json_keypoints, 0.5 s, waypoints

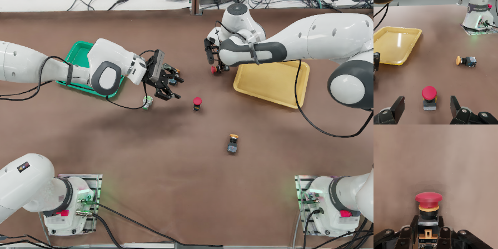R 595 -126 29, -1 2 -100, 99 17 -1, 28. L 406 71 164, -14 -80 -58, -99 17 1, 68. Camera -12 32 936, 33 2 -95, 0 -100 -2
{"right": {"points": [596.4, -128.7, 149.0, 571.0, -130.3, 29.2, 618.7, -122.2, 28.8]}, "left": {"points": [422.9, 167.6, 233.3, 362.3, 78.5, 164.6, 449.3, 63.7, 163.7]}}

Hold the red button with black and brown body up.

{"right": {"points": [603.3, -129.4, 139.0, 593.0, -130.1, 19.0, 612.7, -126.5, 19.0]}, "left": {"points": [425.0, 165.6, 233.6, 364.9, 76.5, 164.5, 451.9, 61.8, 164.1]}}
